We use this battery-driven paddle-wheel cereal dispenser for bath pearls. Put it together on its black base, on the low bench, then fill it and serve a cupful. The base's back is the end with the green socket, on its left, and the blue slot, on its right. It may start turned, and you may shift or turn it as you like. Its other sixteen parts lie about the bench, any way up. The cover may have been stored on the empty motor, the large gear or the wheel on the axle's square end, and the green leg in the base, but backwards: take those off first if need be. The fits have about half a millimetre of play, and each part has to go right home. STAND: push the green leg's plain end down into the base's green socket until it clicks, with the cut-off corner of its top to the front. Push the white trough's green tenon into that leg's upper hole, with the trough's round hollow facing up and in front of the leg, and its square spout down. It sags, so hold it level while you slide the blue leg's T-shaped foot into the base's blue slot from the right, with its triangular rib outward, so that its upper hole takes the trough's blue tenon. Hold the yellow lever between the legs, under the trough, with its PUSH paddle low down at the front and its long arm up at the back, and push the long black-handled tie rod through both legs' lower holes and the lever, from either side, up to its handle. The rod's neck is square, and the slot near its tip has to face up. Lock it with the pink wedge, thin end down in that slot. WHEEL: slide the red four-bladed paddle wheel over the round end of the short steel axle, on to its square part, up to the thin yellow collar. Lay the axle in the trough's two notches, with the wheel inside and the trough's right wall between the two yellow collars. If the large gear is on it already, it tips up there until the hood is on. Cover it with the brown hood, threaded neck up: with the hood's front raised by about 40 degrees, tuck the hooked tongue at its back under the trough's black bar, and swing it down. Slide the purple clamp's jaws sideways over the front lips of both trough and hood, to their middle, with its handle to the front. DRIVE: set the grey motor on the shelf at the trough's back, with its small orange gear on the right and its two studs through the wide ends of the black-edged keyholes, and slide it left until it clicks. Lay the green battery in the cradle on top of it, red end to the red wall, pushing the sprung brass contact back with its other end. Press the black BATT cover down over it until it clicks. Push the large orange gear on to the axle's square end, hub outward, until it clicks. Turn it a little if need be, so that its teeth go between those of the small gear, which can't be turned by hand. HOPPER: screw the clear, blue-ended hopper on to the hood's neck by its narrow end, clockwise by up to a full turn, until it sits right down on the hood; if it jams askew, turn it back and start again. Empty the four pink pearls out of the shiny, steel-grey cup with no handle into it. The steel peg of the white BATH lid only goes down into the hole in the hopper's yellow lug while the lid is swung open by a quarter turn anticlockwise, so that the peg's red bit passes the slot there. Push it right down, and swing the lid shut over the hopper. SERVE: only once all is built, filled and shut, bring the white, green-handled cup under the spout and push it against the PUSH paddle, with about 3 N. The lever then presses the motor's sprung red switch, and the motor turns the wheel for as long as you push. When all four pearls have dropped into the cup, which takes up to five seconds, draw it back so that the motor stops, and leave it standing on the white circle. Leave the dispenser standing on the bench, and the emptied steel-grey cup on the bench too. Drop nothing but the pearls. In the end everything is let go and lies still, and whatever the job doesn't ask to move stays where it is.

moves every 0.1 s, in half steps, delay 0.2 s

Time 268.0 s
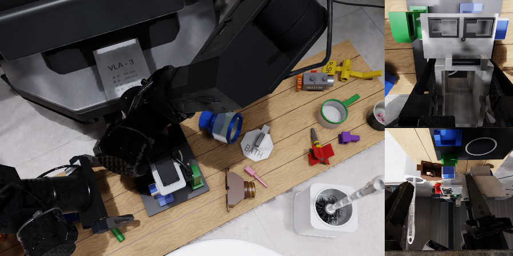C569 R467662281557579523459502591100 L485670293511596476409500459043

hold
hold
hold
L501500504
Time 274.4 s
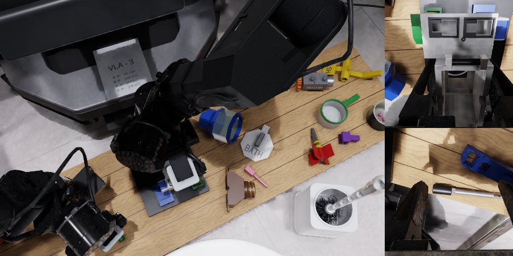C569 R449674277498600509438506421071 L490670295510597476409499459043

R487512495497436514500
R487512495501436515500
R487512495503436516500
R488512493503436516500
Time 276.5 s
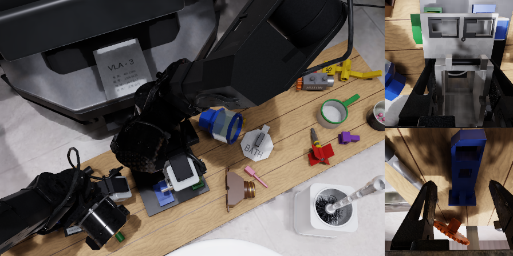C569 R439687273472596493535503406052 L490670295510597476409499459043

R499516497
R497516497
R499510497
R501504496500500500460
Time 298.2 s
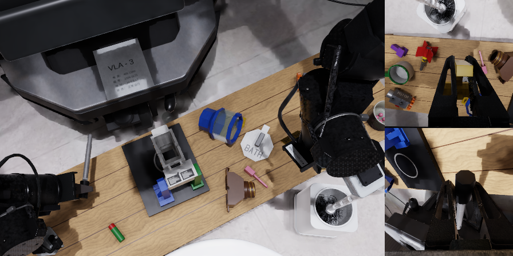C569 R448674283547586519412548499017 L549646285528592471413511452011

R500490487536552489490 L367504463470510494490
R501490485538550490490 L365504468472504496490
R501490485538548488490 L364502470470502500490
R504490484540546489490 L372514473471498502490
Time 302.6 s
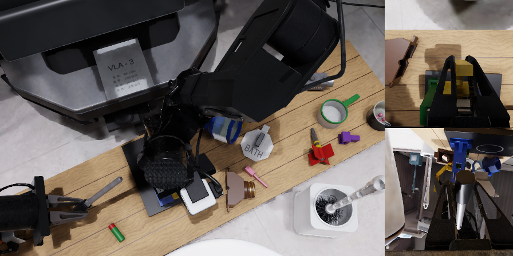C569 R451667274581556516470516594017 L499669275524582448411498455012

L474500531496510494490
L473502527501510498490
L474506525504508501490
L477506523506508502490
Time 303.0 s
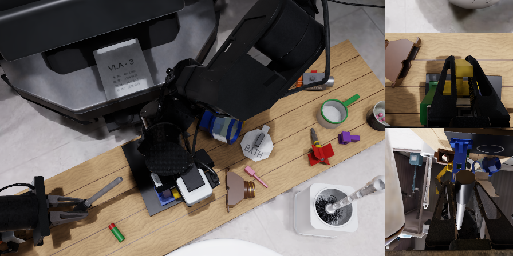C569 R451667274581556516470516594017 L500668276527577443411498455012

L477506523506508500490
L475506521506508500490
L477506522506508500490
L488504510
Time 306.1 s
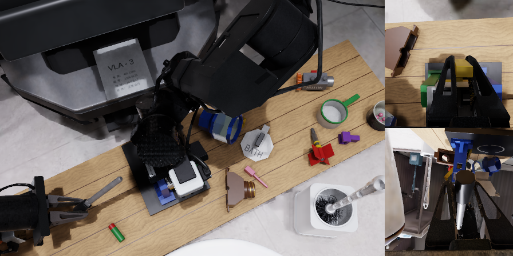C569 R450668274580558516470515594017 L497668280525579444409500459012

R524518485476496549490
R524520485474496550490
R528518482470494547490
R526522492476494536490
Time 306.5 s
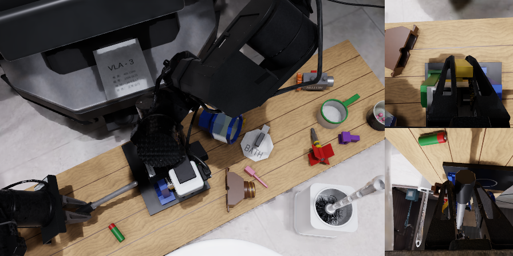C569 R451674273556582507464516592017 L497668280525579444409500459012

R528524499484496522490
R522516504492498510490
R517508506
R513500500
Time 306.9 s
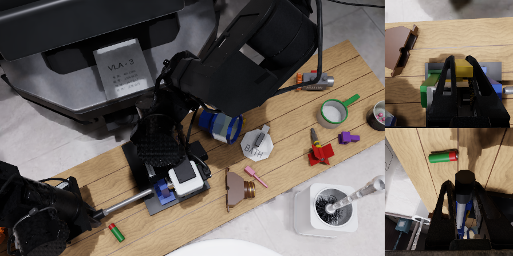C569 R454678271536593495457521588017 L496668280525579444409500459012

R512498496
R510498497
R507498498
R503498497
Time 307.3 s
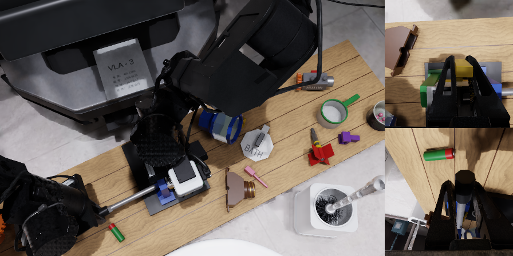C569 R456679272535593496456521588017 L496668280525579444409500459012

R504498495
R503500497
R503500497
R503498497
R503498497
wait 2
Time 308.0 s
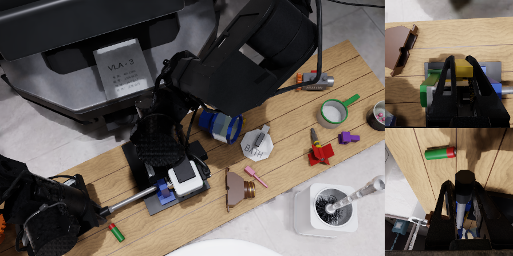C569 R456679272535593495457521588017 L496668280525579444409500459012

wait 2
R504500499
R507500498
R510498497
R510498497
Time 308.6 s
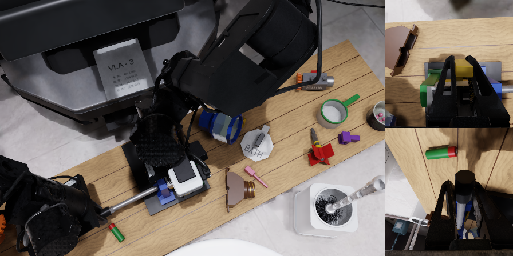C569 R457679272535593495457521588017 L496668280525579444409500459012

R505498498
hold
hold
hold
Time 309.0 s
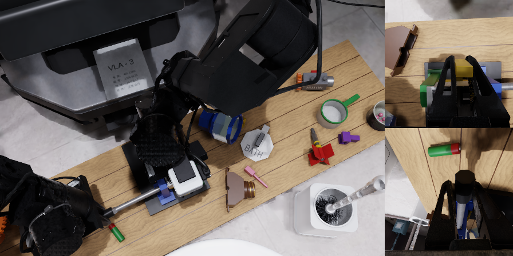C569 R458678272535593495457521588017 L496668280525579444409500459012

R504500501500502500490
R505500504
R507500505500502500490
R507500505
R508500503
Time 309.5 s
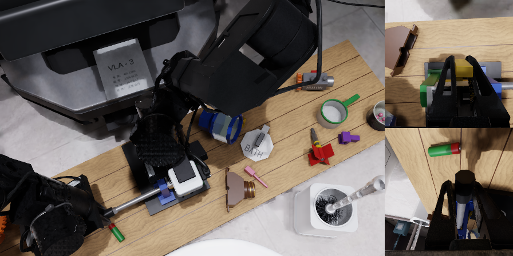C569 R458678272534594495457521588017 L496668280525579444409500459012

R508498503
R508498501
R508498501
R508500503
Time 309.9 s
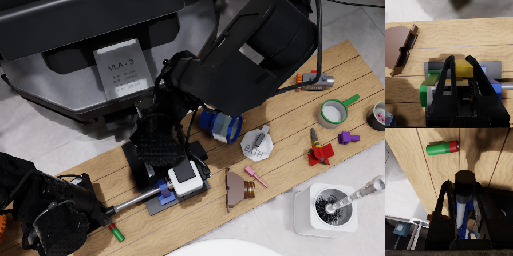C569 R459678273534594495458520588017 L496668280525579444409500459012

R508500503
R506498502
R504498499
hold
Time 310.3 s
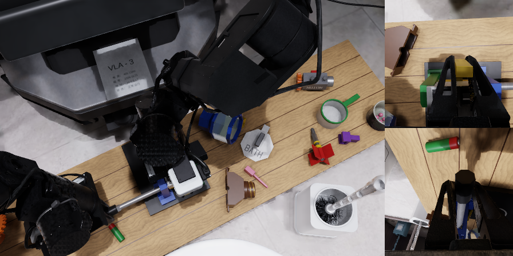C569 R460678273534594495458520588017 L496668280525579444409500459012

hold
R505500504
R509500505
R513500505
R513498505
R513500505
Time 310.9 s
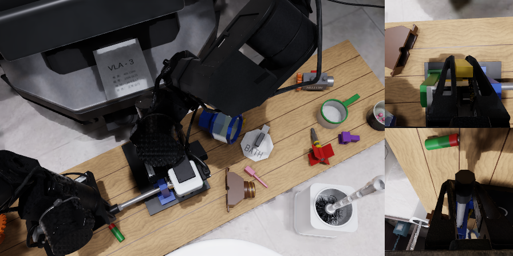C569 R461678273534594495458520588017 L496668280525579444409500459012

R514500507
R509500503
R510496502506502502490
R508494501511502504490
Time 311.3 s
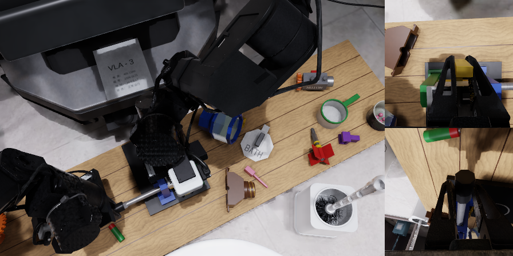C569 R463678274534594494458521588017 L496668280525579444409500459012

R508496501512500507490
R509496499512498509490
R509498499507498505490
R505498498
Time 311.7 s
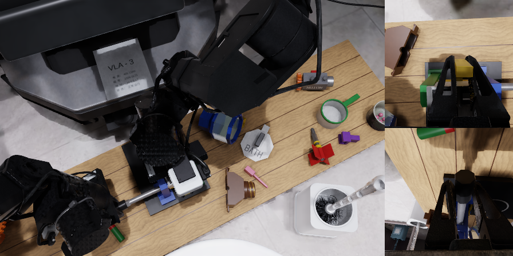C569 R464678275530595501458512590016 L496668281525579444409500459012

hold
hold
R505500504
R511500506
R512502507
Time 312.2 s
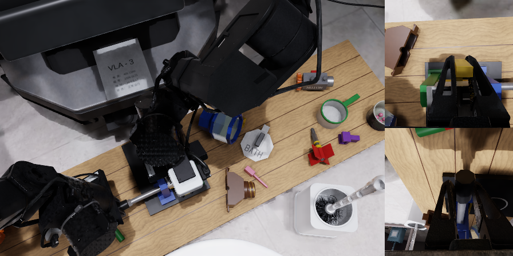C569 R465678275529596503457510590016 L496668281525579444409500459012

R516500508
R514500507504500501490
R516500510
R511500506
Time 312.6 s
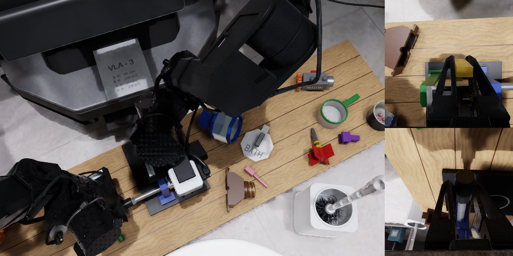C569 R467678277529596503457510590017 L496668281525579444409500459012

R507500505
hold
hold
hold
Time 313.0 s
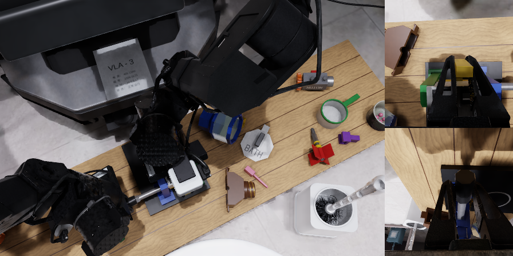C569 R469678277528596504457508590017 L496668281525579444409500459012

hold
L500500500500500500515
L500500500500500500514
L502500501500500500512
L506504502
L506504502
L504504501
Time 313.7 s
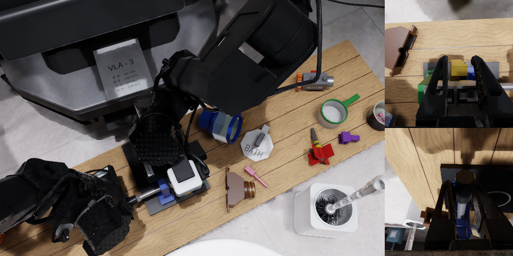C569 R469678278528596505457508590017 L496667280525579444409499459025

L504504501
L501492509
L498482516
L497462531500500500506
L494446540499502502506
L507460534499502502533
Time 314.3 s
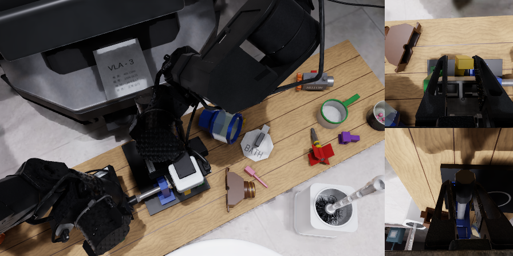C569 R469678278528596505457508590017 L497666283525579444409501459026

L519482524499502502530
L526498518500500500517
L525500513
L520498509
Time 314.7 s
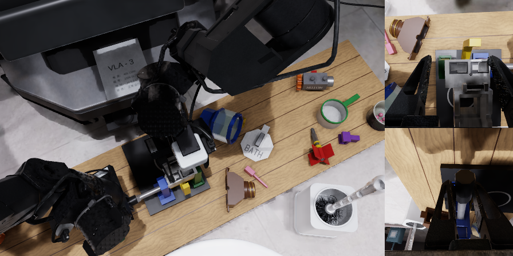C569 R469678278528596505457508590017 L498660288524579444409499459059

L517498506
L517500506
L517500506
L517498506
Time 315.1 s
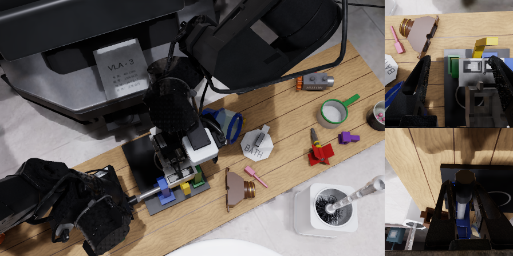C569 R469678278528596505457508590017 L502659290524579444409499459060

L511498504
L506500502
hold
hold
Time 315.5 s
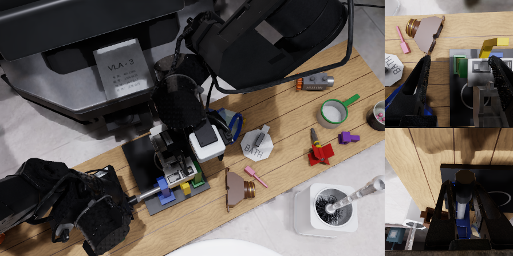C569 R469678278528596505457508590017 L504659291525579444409499459060

hold
L501506503502492513500
L502510505501484528500
L507510505503472539506
L507510505504466548506
L506510502505464551507
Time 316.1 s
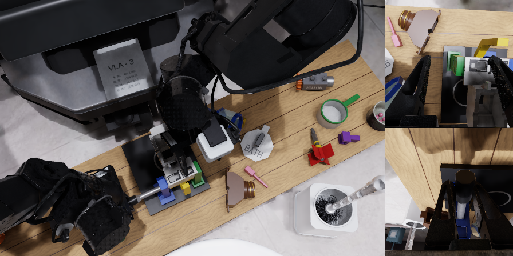C569 R469678278528596505457508590017 L503660292518582446414486451061

L506510500508462550500
L506512502513460547505
L508510503515460546500
L508510501518458545505
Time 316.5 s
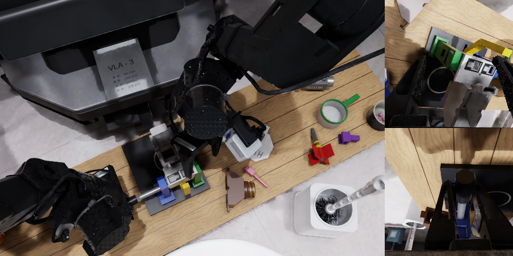C569 R469678278528596505457508590017 L503663292499588452440461430069

L508510501519458543500
L506510500521458542500
L506510500524456540500
L507508498526456539500
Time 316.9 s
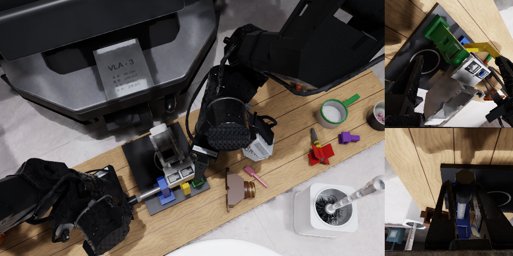C569 R469678278528596505457508590017 L503665294482591462478458412074

L505508498527456537500
L506512500530456536500
L506514502530458534500
L506512500525466526500
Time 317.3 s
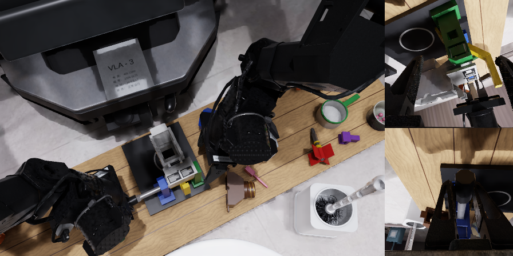C569 R469678278528596505457508590017 L503667295466589471518476405075

L504508499519476519500
L502506501511488510500
L502506501506496502500
hold
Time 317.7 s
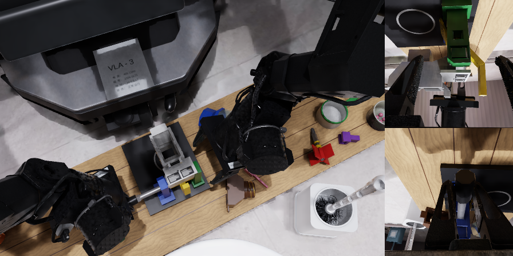C569 R469678278528596505457508590017 L504668295455586476541496409075

hold
hold
hold
hold
hold
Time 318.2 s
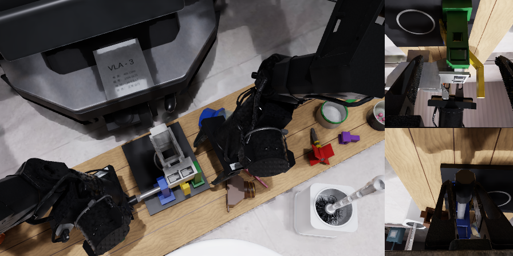C569 R469678278528596505457508590017 L504668295455586477542498409075

hold
hold
L491514495500500500474
L484526492500500500474
L479530493500500500485
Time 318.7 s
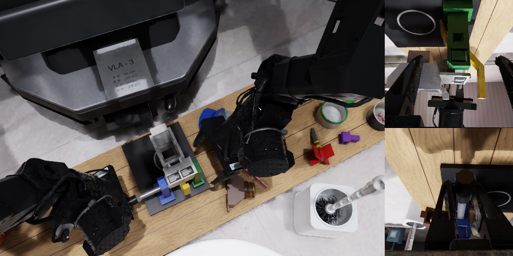C569 R469678278528596505457508590017 L504669294455586477542498409069

L481524493500502500491
L484518492497502501492
L488514491
L489510496
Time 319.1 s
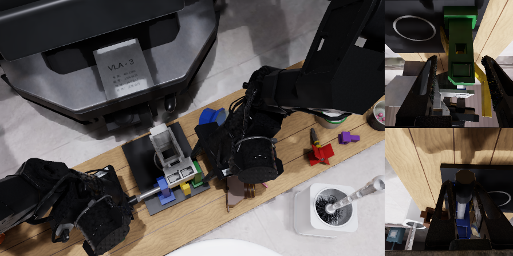C569 R469678278528596505457508590017 L501674293455587478542499409044

L489508494
L489510496
L489512496
L491510497
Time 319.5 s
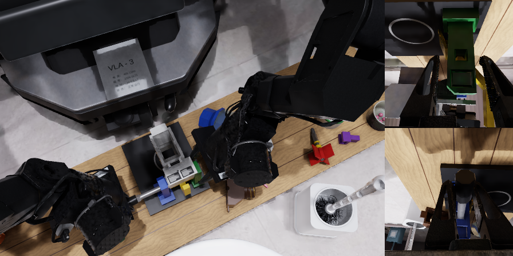C569 R469678278528596505457508590017 L500677293455586478542499409042

L495504496498500499460
L497498497498500499460
L496498499500500500473
L496498501500500500475
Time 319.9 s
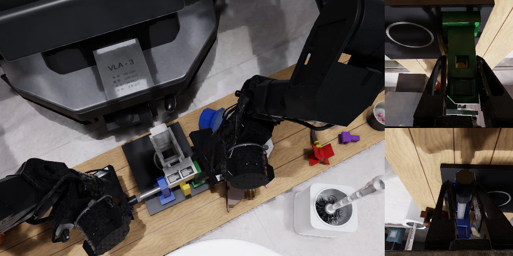C569 R469678278528596505457508590017 L499678292455587478542498409027

L496496499499500502475
L496496499499500502475
hold
hold
